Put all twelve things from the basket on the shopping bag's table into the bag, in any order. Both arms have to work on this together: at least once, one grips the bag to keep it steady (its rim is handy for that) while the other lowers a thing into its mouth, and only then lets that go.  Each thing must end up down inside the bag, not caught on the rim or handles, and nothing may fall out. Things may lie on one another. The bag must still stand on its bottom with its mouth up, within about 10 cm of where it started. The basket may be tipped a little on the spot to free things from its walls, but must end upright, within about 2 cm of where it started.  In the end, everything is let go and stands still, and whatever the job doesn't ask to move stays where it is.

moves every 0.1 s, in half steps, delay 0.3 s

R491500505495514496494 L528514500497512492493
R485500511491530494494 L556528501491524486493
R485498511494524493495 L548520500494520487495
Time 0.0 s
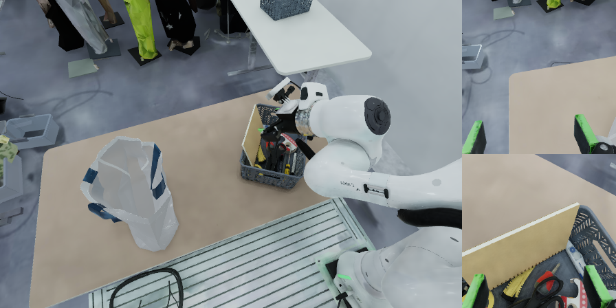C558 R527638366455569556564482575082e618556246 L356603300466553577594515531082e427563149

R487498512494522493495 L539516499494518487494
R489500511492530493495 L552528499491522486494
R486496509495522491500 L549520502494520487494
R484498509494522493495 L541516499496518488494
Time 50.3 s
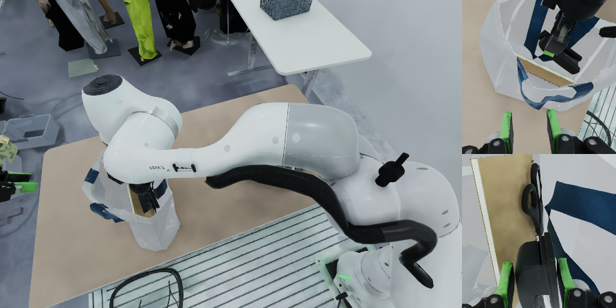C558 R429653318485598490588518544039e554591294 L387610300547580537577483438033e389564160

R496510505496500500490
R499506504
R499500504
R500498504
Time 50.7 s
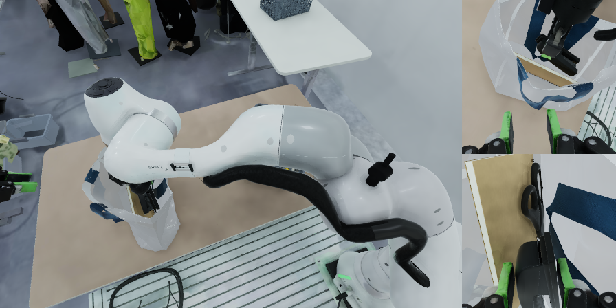C558 R428656318486598488588518544039e552593294 L387610300547580537577483438033e389564160

R499496502
R499496502
R501498503
R501498503
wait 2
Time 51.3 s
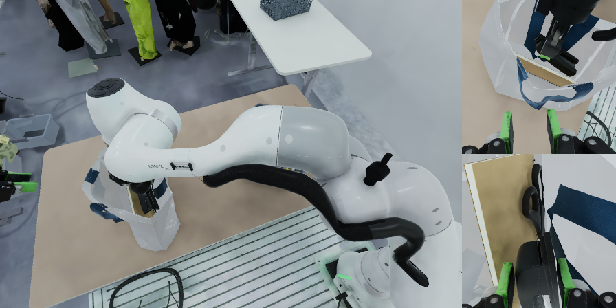C558 R428656318485598488588519543039e552593295 L387610300547580537577483438033e389564160

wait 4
R500500500500500500514
R500500500500500500508
R500500500500500500508
hold
hold
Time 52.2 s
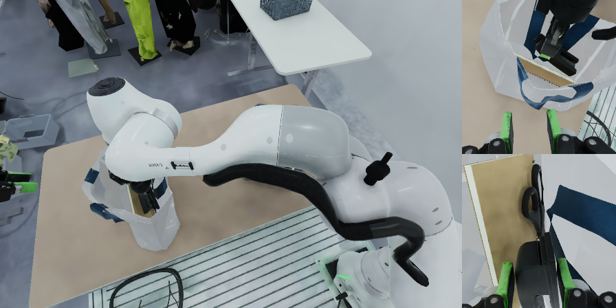C558 R428656318485598487588519543043e552593295 L387610300547580537577483438033e389564160

hold
hold
hold
hold
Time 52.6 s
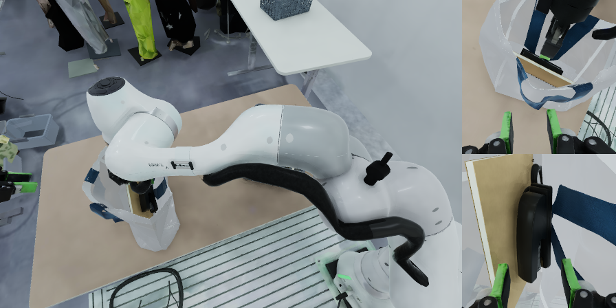C558 R428656318485598487588519543047e553592294 L387610300547580537577483438033e389564160

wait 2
R511456500510500502500
R522410500518502503500
R532380496523504503500
R534392496521504502500
R541416510517506500500
R554420515515506500500
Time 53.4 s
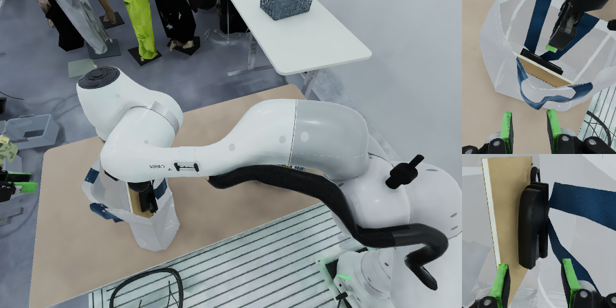C558 R432639318483599498588516544047e558585291 L387610300547580537577483438033e389564160

R567450521507508499500
R568486523496510499500
R566508529490512498500
R536502517496506500500
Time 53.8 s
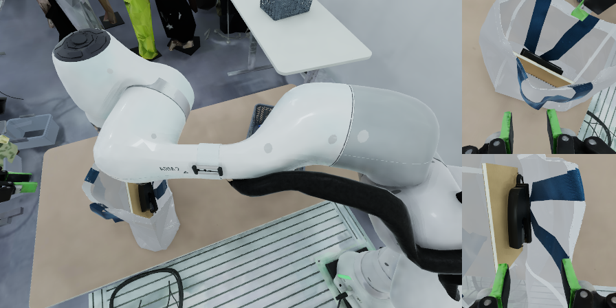C558 R440624320483598508590512542047e565575286 L387610300547580537577483438033e389564160

R539496509496506499500
R550500514494508498500
R572500531493510497500
R547498517496506499500
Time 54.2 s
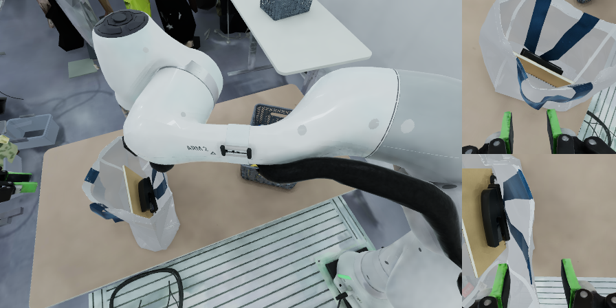C558 R452623325485599505593512535047e576567284 L387610300547580537577483438033e389564160

R542500508496506499500
R551502518494508500500
R570498530492510499500
R543498515496506499500
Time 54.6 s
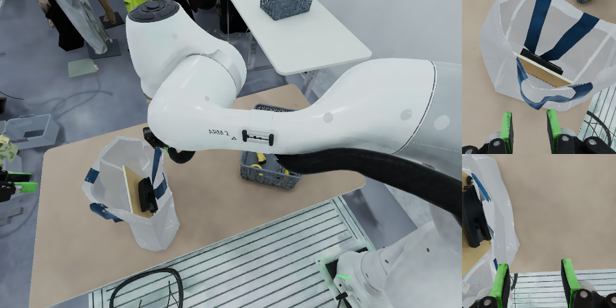C558 R463624329487599503595512529047e582563281 L387610300547580537577483438033e389564160

R537502509496506499506
R552502516494508498506
R572498529493510497500
R544496513496506499500
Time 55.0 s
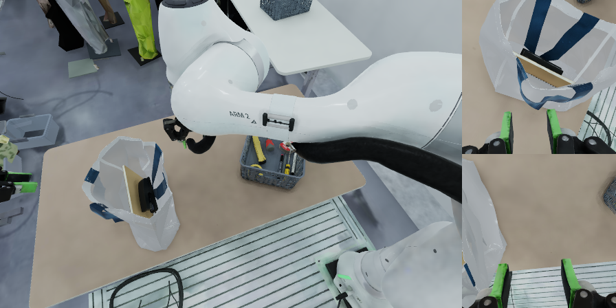C558 R474624334488599499597511522048e588561279 L387610300547580537577483438033e389564160

R537500510496506500500
R550504516494508500500
R571502528492510499500
R540498512496506499500
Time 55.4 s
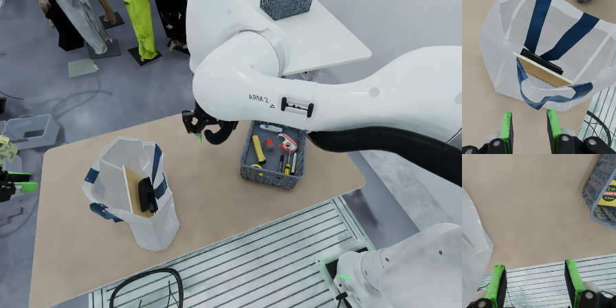C558 R485624338490599496598511516053e592559276 L387610300547580537577483438033e389564160

R535504510496506499500
R549512518494510498500
R571514528493512497500
R542506515496506499500
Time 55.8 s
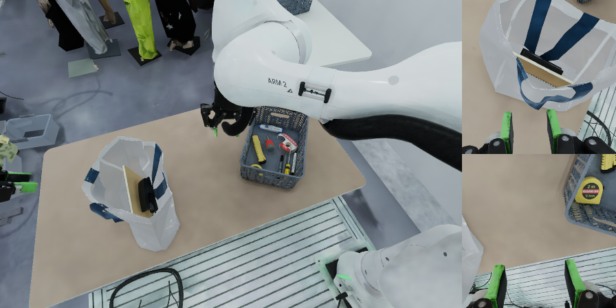C558 R495624342491599493599510510053e596558274 L387610300547580537577483438033e389564160

R536512508496504499500
R548522515494508498500
R565528526492512499500
R535514514496506500500
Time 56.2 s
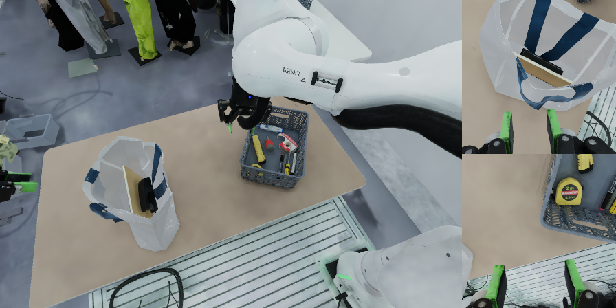C558 R506626347492599490600509503053e598557273 L387610300547580537577483438033e389564160

R529518509496504499500
R540530514496508499500
R559542524494510498500
R535524514496506500500
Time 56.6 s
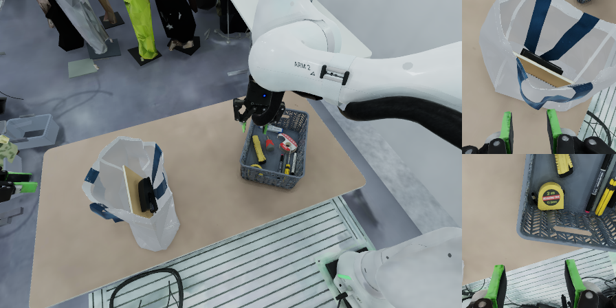C558 R515631351492599486600507497053e600557272 L387610300547580537577483438033e389564160

R527526509496504500500
R533538513496506499500
R549554522494510498500
R529532514498506499500
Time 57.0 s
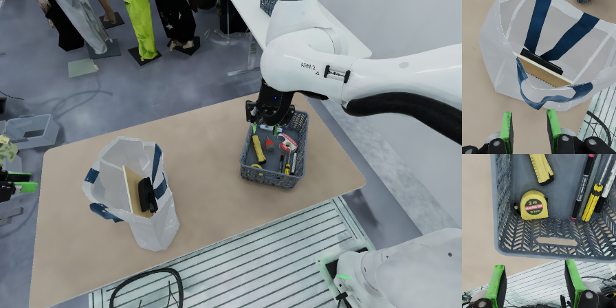C558 R525638354493598483599506491053e601556273 L387610300547580537577483438033e389564160

R523530512497504501500
R532538513496508499500
R543552517494510498500
R524534514
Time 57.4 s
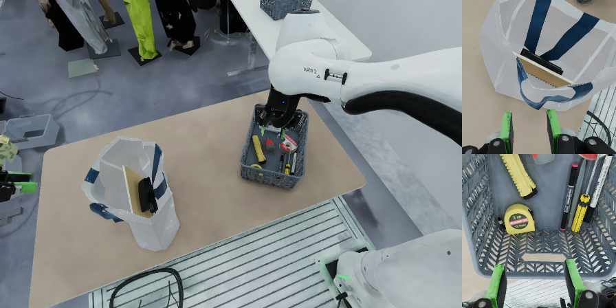C558 R533646358493598480599504486053e602557275 L387610300547580537577483438033e389564160

R516522509498502499500
R519522507498504499500
R524528510496504499500
R515522510
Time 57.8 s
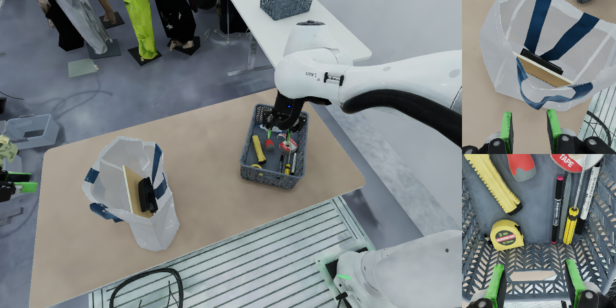C558 R539654360493597478598502481053e602557277 L387610300547580537577483438033e389564160

R510512508500502500500
R509510506
R509512504498502499500
R507512503
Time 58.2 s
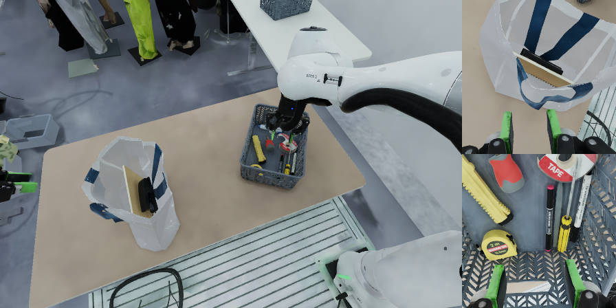C558 R543659362493597476598501478053e602558279 L387610300547580537577483438033e389564160

R509510506498502499500
R509510506
R505506504
R501502503
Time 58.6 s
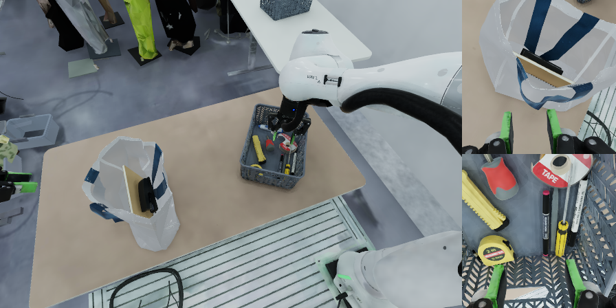C558 R545661362493597475597501477053e602558280 L387610300547580537577483438033e389564160

hold
hold
hold
R499530497
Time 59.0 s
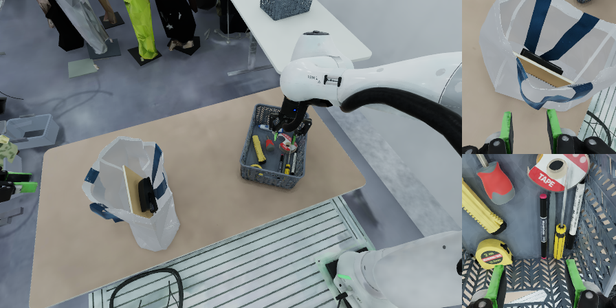C558 R546662363493597475597501476053e602558281 L387610300547580537577483438033e389564160

R499560493
R495580491
R494572493
R497556492
R497550492
R495530496
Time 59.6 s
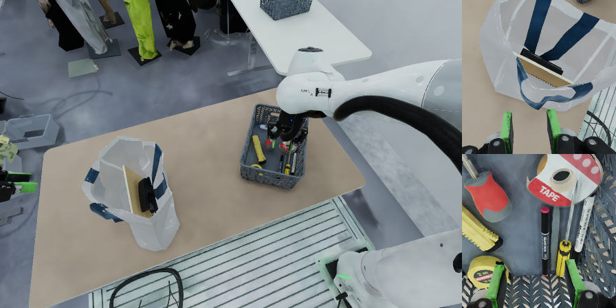C558 R546676361494597475597500477053e601559284 L387610300547580537577483438033e389564160

R494522498
R497522497
R497528497
R497524497
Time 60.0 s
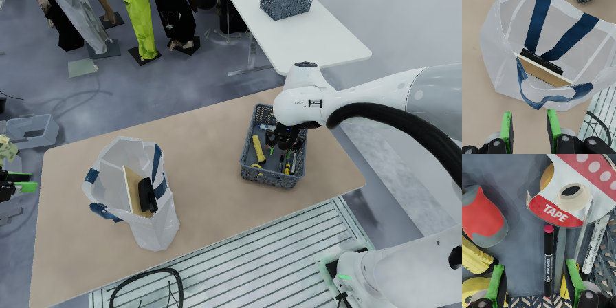C558 R546683360494597475597500477053e599560287 L387610300547580537577483438033e389564160

R496514499
R497512497
R496514499
R496516499
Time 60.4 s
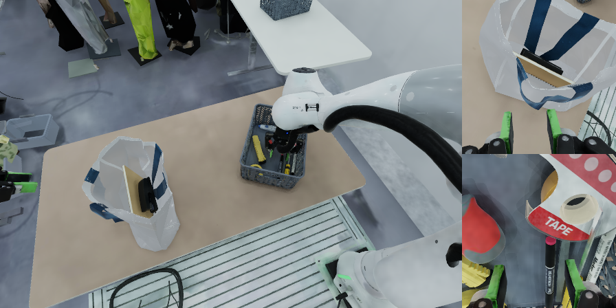C558 R546688359494597475597500477053e599561288 L387610300547580537577483438033e389564160

R496510499
R496504499
hold
R496500499499502502471
